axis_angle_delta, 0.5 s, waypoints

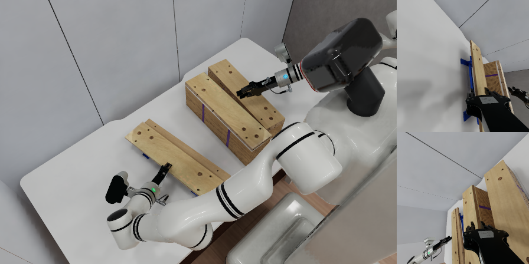R 371 -76 165, 55 69 -47, -5 -54 -84, 24. L 340 312 99, 42 -67 -61, 10 -64 77, 39. Camera -90 553 1032, 42 -38 -82, -67 -74 0

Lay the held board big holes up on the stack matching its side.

right position: 0.0 0.0 0.0; gripper: 2.4
left position: 0.5 -3.2 -1.5; rotation: -0.97 -0.19 0.15 3.1; gripper: 4.0
